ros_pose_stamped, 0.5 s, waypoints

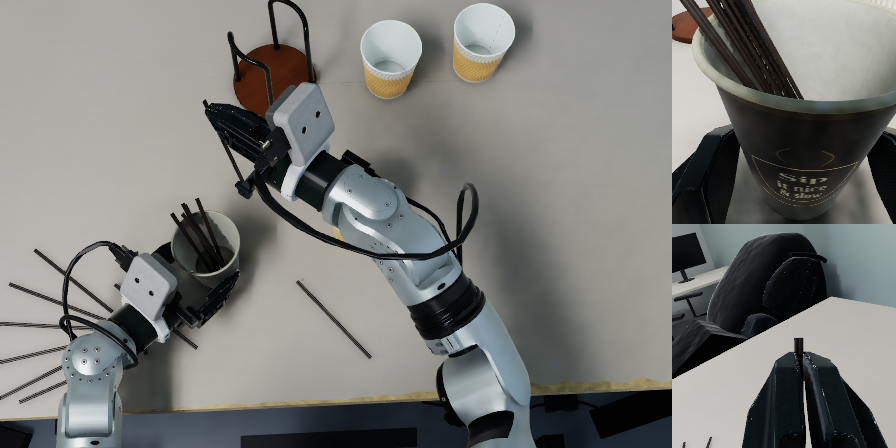R 409 95 239, 55 83 1, 82 -54 -20, 3. L 328 124 41, 74 -63 -26, -65 -76 1, 61. Camera 65 -18 939, 32 0 -95, 1 -100 0
right_pose: {position: {x: 0.4087, y: 0.0947, z: 0.2387}, orientation: {x: -0.651, y: -0.267, z: -0.589, w: 0.397}}
right_gripper: {position: 0.0030}
left_pose: {position: {x: 0.3280, y: 0.1241, z: 0.0414}, orientation: {x: 0.746, y: -0.270, z: 0.571, w: 0.214}}
left_gripper: {position: 0.0610}

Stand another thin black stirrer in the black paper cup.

right_pose: {position: {x: 0.3693, y: 0.1388, z: 0.2158}, orientation: {x: -0.637, y: -0.272, z: -0.598, w: 0.404}}
right_gripper: {position: 0.0000}
left_pose: {position: {x: 0.3272, y: 0.1246, z: 0.0409}, orientation: {x: 0.745, y: -0.268, z: 0.572, w: 0.215}}
left_gripper: {position: 0.0581}
